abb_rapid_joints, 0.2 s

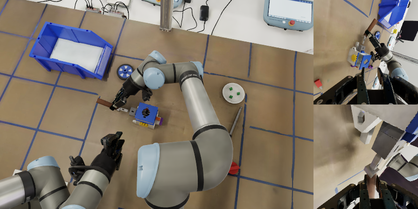R joints 108 -41 71 -80 -43 89, 487 135 73, -65 56 -52, -73 -25 64, 23. L joints -137 -86 -139 -2 122 -137, 333 28 247, 78 -7 -62, 61 26 75, 34. Camera 256 -122 972, 30 7 -95, 22 -98 0
T_ROB_R: MoveAbsJ [108.2,-41.2,70.7,-79.9,-43.2,89.3], vmax, fine, tool0;
T_ROB_R: g_MoveTo 22.7;
T_ROB_L: MoveAbsJ [-137.3,-86.4,-138.5,-1.7,122.5,-136.9], vmax, fine, tool0;
T_ROB_L: g_MoveTo 34.3;

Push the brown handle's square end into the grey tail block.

T_ROB_R: MoveAbsJ [107.8,-41.8,71.3,-79.8,-43.5,88.9], vmax, fine, tool0;
T_ROB_R: g_MoveTo 0.0;
T_ROB_L: g_MoveTo 34.0;
